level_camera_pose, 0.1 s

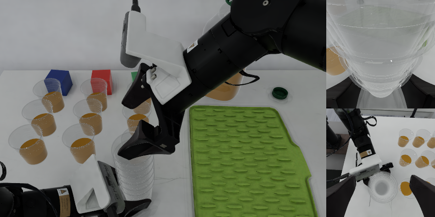R -43 288 254, -69 73 -2, -5 -1 100, 86. L -50 482 254, 80 44 40, 45 0 -89, 53. Camera 511, 0 71 70, 100 0 0
R489572313431573498495499600086 L487620313580544540545500411053

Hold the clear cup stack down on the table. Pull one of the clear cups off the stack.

R489581313431573496495501600086 L487620313580544540545500411050
